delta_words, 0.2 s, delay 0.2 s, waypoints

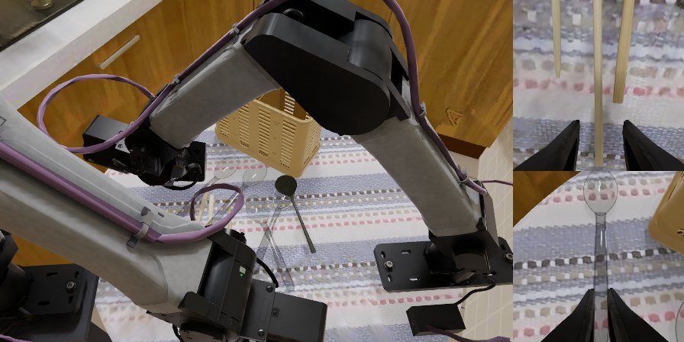R -134 540 427, 2 76 65, 100 1 -4, 11. L -41 539 117, -2 100 9, 99 1 12, 37. Camera 553, 0 80 59, 100 0 0

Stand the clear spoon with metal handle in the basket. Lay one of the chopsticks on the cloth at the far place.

R right 1 up 20 near 2 tipnear 1 tipright 1 close 11 L tipaway 0 close 37
